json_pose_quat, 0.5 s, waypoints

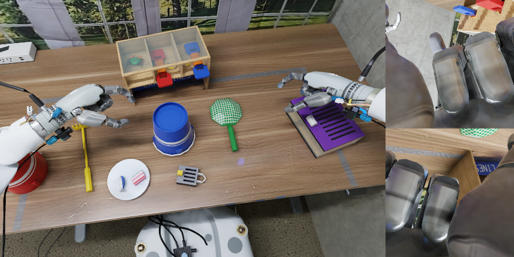R 533 -336 157, 6 51 -86, -99 12 0, 71, tips -65 -123 235, -64 -208 236, -23 -143 136, -2 -144 133, 17 -150 125. L 532 128 201, -12 -72 -69, 95 -29 14, 48, tips -81 135 221, -84 195 222, -45 148 126, -24 151 123, -4 157 116. Camera 158 3 772, 46 -6 -89, -15 -99 -1
{"right": {"position": [0.533, -0.336, 0.157], "rotation": [0.200, -0.640, 0.721, 0.177], "gripper": 0.071, "thumb": [-0.065, -0.123, 0.235], "index": [-0.064, -0.208, 0.236], "middle": [-0.023, -0.143, 0.136], "ring": [-0.002, -0.144, 0.133], "little": [0.017, -0.150, 0.125]}, "left": {"position": [0.532, 0.128, 0.201], "rotation": [0.283, 0.755, 0.523, -0.276], "gripper": 0.048, "thumb": [-0.081, 0.135, 0.221], "index": [-0.084, 0.195, 0.222], "middle": [-0.045, 0.148, 0.126], "ring": [-0.024, 0.151, 0.123], "little": [-0.004, 0.157, 0.116]}}

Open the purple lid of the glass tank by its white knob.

{"right": {"position": [0.515, -0.361, 0.151], "rotation": [0.136, -0.684, 0.707, 0.114], "gripper": 0.070}, "left": {"position": [0.524, 0.111, 0.194], "rotation": [0.199, 0.863, 0.434, -0.166], "gripper": 0.042, "thumb": [-0.080, 0.138, 0.220], "index": [-0.082, 0.192, 0.222]}}
